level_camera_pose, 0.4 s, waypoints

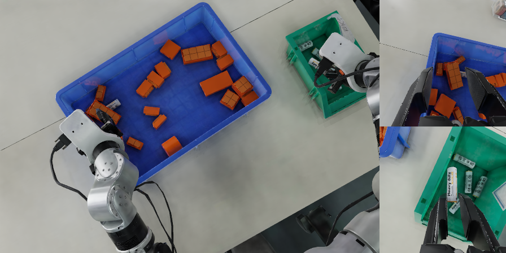R 277 936 320, -33 87 36, 60 -10 79, 14. L -193 916 216, -42 61 67, 75 -18 64, 44. Camera 1017, 0 98 22, 100 0 0
R569734330467587536560490579014 L452729304458561567575482564044

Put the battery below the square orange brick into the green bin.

R573741329471590533559489580000 L456732308450564558572494569044
